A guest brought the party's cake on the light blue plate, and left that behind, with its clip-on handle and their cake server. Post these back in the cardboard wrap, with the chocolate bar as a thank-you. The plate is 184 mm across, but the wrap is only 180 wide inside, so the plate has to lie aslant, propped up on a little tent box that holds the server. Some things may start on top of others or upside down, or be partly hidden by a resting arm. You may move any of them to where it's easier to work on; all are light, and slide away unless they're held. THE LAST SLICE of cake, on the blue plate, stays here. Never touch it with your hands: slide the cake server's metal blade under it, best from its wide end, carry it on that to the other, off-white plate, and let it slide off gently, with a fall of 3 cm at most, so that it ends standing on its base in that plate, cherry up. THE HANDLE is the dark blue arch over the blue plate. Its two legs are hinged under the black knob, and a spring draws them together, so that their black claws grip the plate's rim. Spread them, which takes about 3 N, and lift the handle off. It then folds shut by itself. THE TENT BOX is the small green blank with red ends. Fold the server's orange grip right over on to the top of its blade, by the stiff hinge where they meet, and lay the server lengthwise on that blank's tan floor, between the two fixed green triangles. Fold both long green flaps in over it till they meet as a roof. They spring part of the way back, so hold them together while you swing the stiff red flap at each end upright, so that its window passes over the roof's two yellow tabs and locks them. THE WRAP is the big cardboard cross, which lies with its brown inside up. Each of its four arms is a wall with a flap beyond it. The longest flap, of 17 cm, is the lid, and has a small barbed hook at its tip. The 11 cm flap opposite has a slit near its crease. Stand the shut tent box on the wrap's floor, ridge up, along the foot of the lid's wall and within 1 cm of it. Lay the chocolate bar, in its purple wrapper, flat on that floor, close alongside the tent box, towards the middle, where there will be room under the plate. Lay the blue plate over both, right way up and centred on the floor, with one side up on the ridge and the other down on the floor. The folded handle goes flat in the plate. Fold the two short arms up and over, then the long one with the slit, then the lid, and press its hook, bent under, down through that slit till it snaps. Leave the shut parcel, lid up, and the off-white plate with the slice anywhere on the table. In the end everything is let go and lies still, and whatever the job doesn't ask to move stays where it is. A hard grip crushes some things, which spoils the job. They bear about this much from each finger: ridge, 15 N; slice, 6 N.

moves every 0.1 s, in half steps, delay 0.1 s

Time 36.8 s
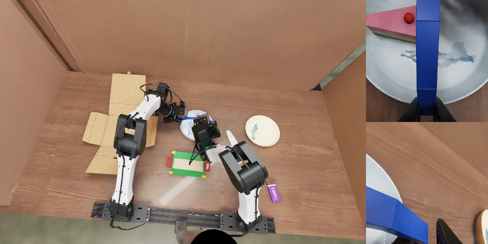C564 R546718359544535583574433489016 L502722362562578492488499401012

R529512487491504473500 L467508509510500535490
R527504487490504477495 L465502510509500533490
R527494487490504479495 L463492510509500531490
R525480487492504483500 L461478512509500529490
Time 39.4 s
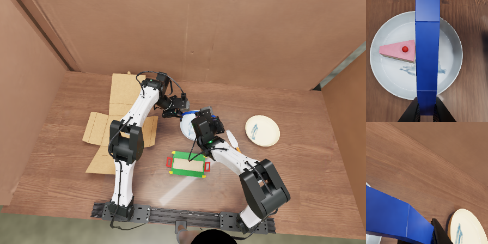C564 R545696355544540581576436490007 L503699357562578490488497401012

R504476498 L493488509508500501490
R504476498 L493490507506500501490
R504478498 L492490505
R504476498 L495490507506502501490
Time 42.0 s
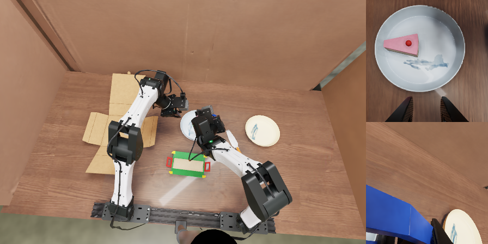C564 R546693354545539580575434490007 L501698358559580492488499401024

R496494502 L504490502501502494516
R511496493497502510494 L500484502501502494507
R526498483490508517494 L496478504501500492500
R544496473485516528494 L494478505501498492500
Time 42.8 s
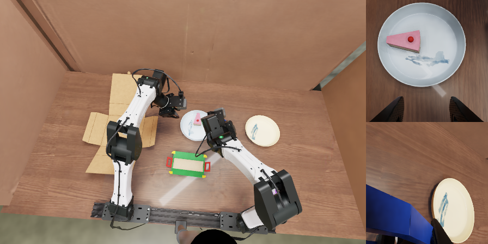C564 R560695345552557564578437493007 L499696359559581493491498400040

R547504469483526552494 L500512502470452503500
R543508469483526550494 L500524498466450503500
R543510471483526550494 L500530496464448504500
R543512469481526548494 L502530496462448504500
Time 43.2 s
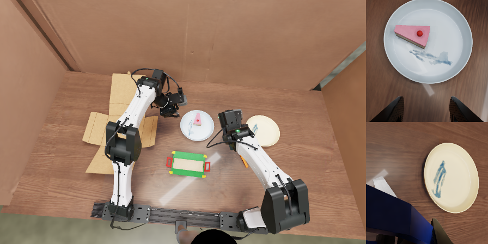C564 R572696337550574545586450488007 L498698360557582497513488402040

R543512467481526548494 L502526496464448504500
R541514470481526548494 L504526496464448504500
R541518470481526546494 L503530494464448504500
R543526469480524544494 L504530496466448503495
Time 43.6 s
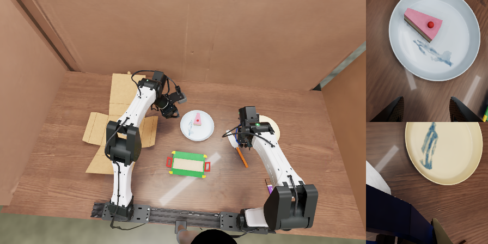C564 R584697328541588525591464479007 L497701361554584499537476410040

R543534469478522542494 L503532494466450503495
R524536481482514536494 L505526491472462503500
R524538481481512534494 L507524493474464503500
R530538477481512534494 L509528493472464503500
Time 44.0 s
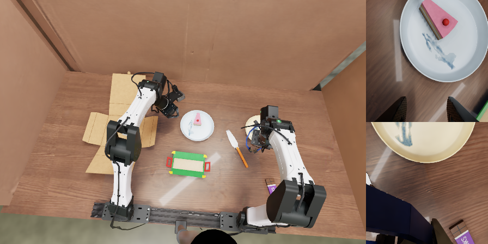C564 R595699321530595509591475468007 L495703362551586501557467425035

R532538479483512532494 L511530493474468501500
R538542476481512532494 L511534493474468501500
R538542474481512534494 L513538493472466503500
R536542476483512532494 L513542493472468503500
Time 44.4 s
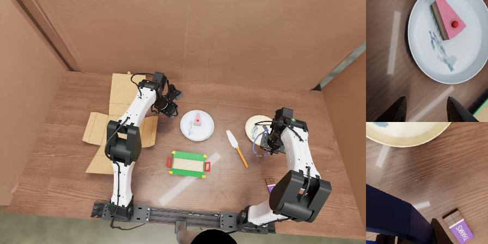C564 R603702315519598496591481462007 L494704362549587502569463438035

R538544474483512532494 L514546495472466503500
R540546474481514534494 L516550494470466503500
R538544476483514532494 L517552494470468503500
R540546476485514532494 L517556494470468503500
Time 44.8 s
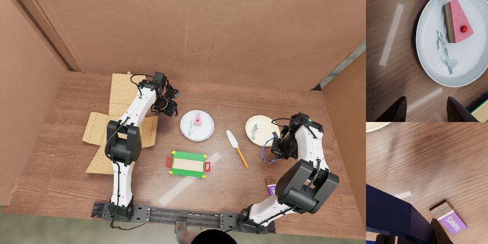C564 R613707308506598483588487455007 L493705363546589502579460454035

R542546474485516532494 L517556494470466503500
R540546478487516529494 L518550496472468503500
R544550475485516530494 L520552496470468503495
R544550473483518532494 L520554496470468503495
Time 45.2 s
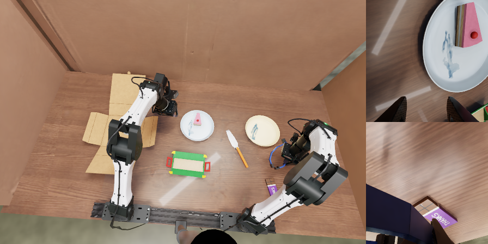C564 R622712301493596472585491448007 L493708363544590501586458471034

R538548478485516530494 L519554494472472503500
R534558480487516526494 L525564491478480502500
R527560485490514523494 L529570491484490502500
R517552492494512519494 L529570487486496499500
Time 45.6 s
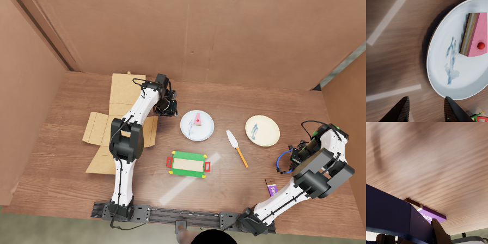C564 R630717296480591463581495442007 L494710364543590501589458485030

R506554495498508516494 L524570481484498500500
R498552502499506512494 L518570478482498502500
R494554505501504510494 L518568478482498502500
R494550505503504510494 L518566478484500500500
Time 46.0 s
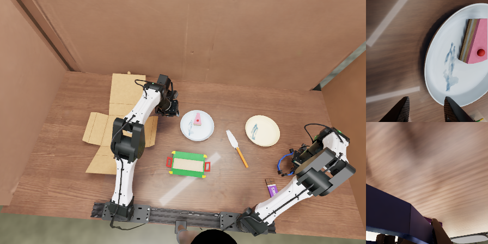C564 R633722295475589461580496440007 L495712365543590501590458486030

R490548501501504510494 L518562478484500500500
R486548499499504512494 L516560476484500500500
R482550498499504512494 L516558476484500500500
R479550496497504512494 L516556476484502500500
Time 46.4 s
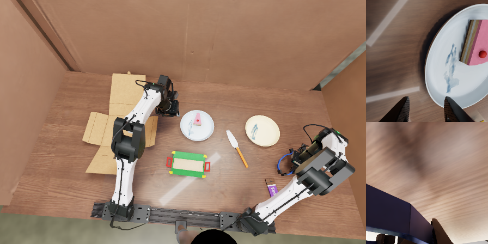C564 R635725296477590463580496440007 L496713365543590501590458487030

R477546494497504514494 L516554478484502500500
R477546492497504514494 L516554478486502499500
R477546494497504514494 L516554478486502499500
R477542494497504514494 L516554478486502499500
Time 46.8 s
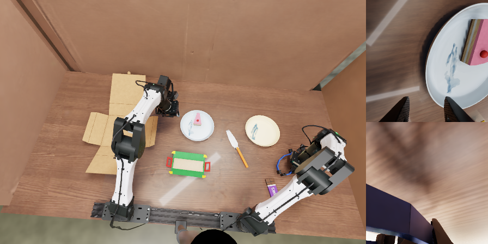C564 R635728296477590463580496440007 L496714365543590501590458487030

R477538494497504512494 L516554478486502499500
R479536494499504512494 L516554478486502499500
R477534494497504512494 L516554478486502499500
R477532494497504512494 L516554478484502500500
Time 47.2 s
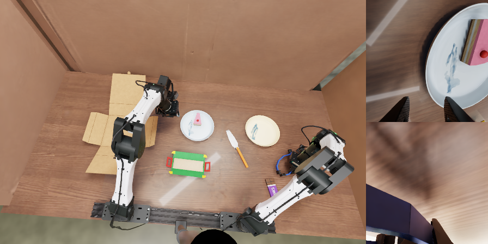C564 R635729296477590463580496440007 L496714365543590501590458487030

R477532494497504512494 L514546478486500499500
R477532494497504512494 L511528485490500499500
R477532494497504512494 L509510491
R477532494497504512494 L510508495
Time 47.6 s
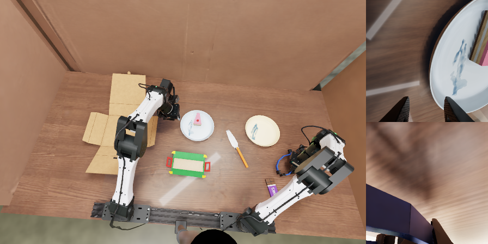C564 R635729296476590463580496440007 L497719363541591497590459488030

R481526496499504512494 L510508495
R486516499501504508494 L510508495
R492506503502504504494 L510506495
R494506503 L510506495
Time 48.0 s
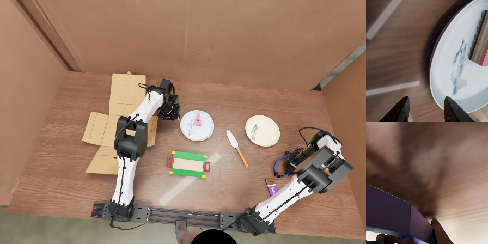C564 R633732295473588461580497440007 L497719363541591497590459488030

R494506503 L508506495
R494506503 L508506497
R494504503 L506506497
R494506503 L506506497
R494506503 L506504497
R494506503 L506504497
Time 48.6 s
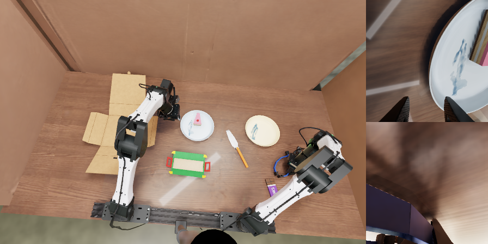C564 R633732295473588461580497440007 L497720363541591496590458488030

R494506503 L508504497
R494506503 L506504497
R494506503 L506502497
R494506503 L506502497
R494506503 L506502497
R494506503 L506502497
R494506503502504504509 L506506499
R494506503 L508510499
R494506503502504504514 L514520501
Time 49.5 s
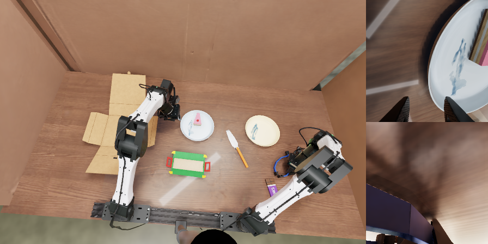C564 R633732295473588461580498440007 L497720362542591495590458489030

R494506503502504504510 L518526502
R494504505502504504518 L522534502
R494500505502502504512 L520538500
R497472506502502504507 L518538498
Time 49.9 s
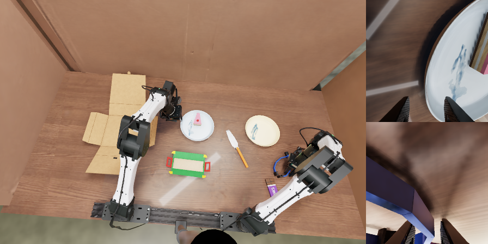C564 R633732294473588461579498439026 L500724363542591496590458488030

R501442506 L516536494
R505444510 L509528493496500500500
R502436520511498493500 L505522493
R484422518517496492500 L504518496
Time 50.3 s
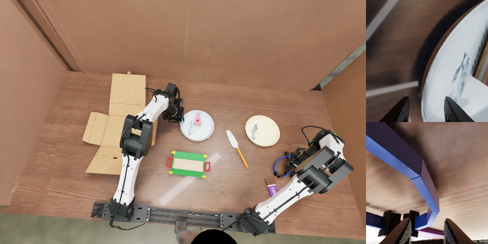C564 R631728294469586459579500439029 L502728363542590495590457488030

R476424521531488489500 L502514498
R468434523541482490500 L502512498
R459454530547476491500 L502510496
R449468529548472495500 L502508498
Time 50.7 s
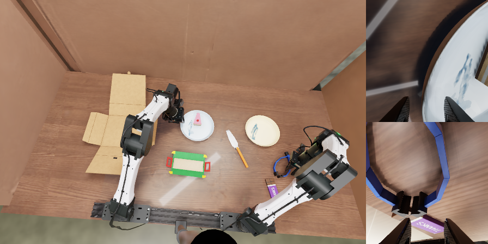C564 R629721295475592470581504442029 L503729363542591495590457488030

R445472530548470495500 L502508498
R443472532548470495500 L502508498
R443472534550470495500 L502508498
R441474534550470495500 L502508498
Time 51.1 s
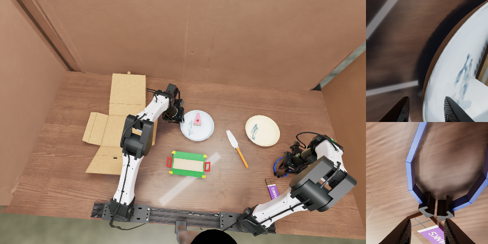C564 R621721298481598489588513455029 L503729363542591495590457488030

R441474534550468495505 L502508498
R441474534550468495505 L502506498
R439474534550468495500 L500504496
R439474532550470495500
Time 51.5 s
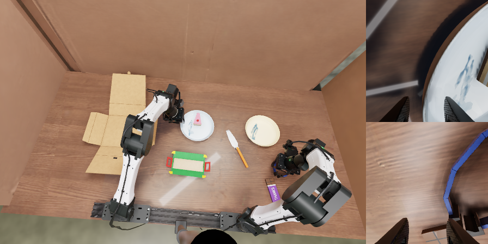C564 R614720302485598511594517471033 L503729363542591495590457489030

R437472533550470495500
R437472531548468495500
R435474531548468497500
R435474531550468497500
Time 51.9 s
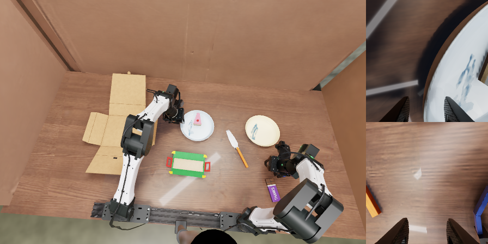C564 R606720305487594532598518488033 L503730363542591495590458489030

R435476531550468497500
R433474529550468495500
R433474529548468497505
R432474527548468497505
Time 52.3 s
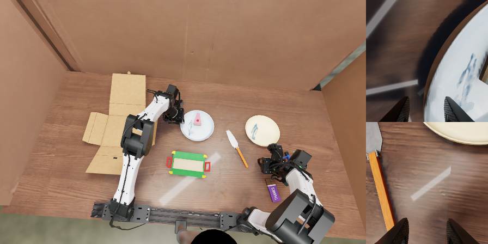C564 R598720309485584552599514506034 L503730363542590494590457489030

R432474525548468497500
R430476523546468497500
R445476516534476501500
R451478513530476501500
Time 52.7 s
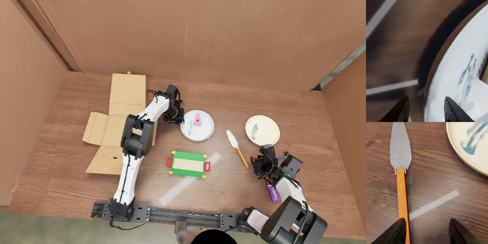C564 R590719312480571567597507522037 L503730363542590494590457489030

R457478514532478499500
R459480514530478499500
R465490508520484502500
R471498507512488503500
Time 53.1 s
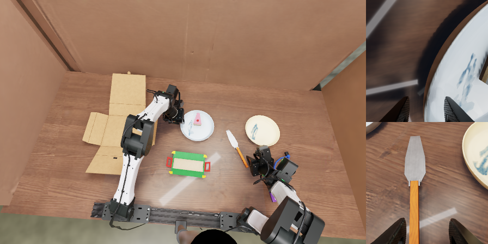C564 R586718314476562575595501530037 L503730363542590494590457489030

R474506503508490503500
R476508502504492504500
R480508502504494504500
R484508504504494504500
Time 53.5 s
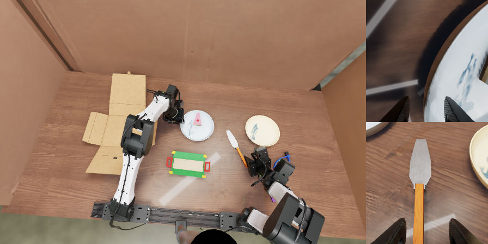C564 R584720315474559576594499533037 L503730363542590494590457489030

R486504501502496504500
R486498501500496504500
R488492503502496504500
R490490503
